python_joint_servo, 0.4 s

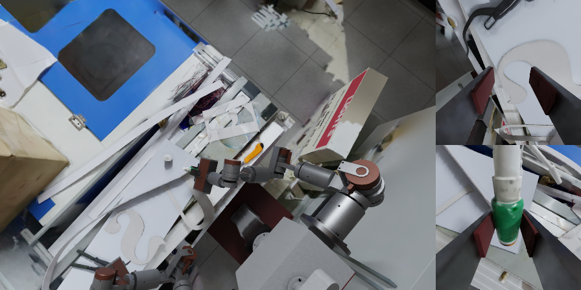R joints 133 -100 -122 -94 8 99 8, 490 -14 134, 55 24 -80, 50 -86 9, 29. L joints -118 -102 72 -116 28 137 -45, 385 518 104, 0 0 -100, 98 -21 0, 44. Camera 365 -59 1271, 11 -11 -99, -72 -69 0
right.servo_j([2.319, -1.746, -2.132, -1.648, 0.131, 1.735, 0.132])
right.gripper.move(0.029)
left.servo_j([-2.060, -1.781, 1.251, -2.026, 0.485, 2.391, -0.790])
left.gripper.move(0.044)

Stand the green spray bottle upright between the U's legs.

right.servo_j([2.137, -1.790, -2.471, -1.598, -0.302, 1.192, 0.601])
right.gripper.move(0.000)
